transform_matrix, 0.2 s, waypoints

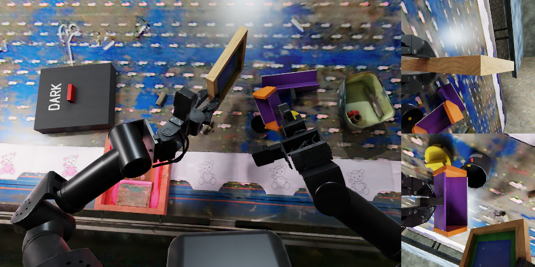R 489 -177 159, 74 7 -67, 59 39 70, 14. L 521 42 193, 75 -43 -50, -49 -87 0, 24. Camera 153 -3 1015, 28 9 -95, 4 -100 -8
right matrix: -0.311 0.593 0.743 0.489 0.918 0.390 0.073 -0.177 -0.246 0.704 -0.666 0.159; gripper: 0.014
left matrix: 0.434 -0.493 0.754 0.521 -0.241 -0.870 -0.430 0.042 0.868 0.005 -0.496 0.193; gripper: 0.024

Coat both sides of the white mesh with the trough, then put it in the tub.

right matrix: -0.308 0.590 0.747 0.490 0.918 0.389 0.071 -0.177 -0.249 0.708 -0.661 0.160; gripper: 0.000
left matrix: 0.434 -0.493 0.754 0.521 -0.242 -0.870 -0.430 0.041 0.868 0.004 -0.497 0.193; gripper: 0.000
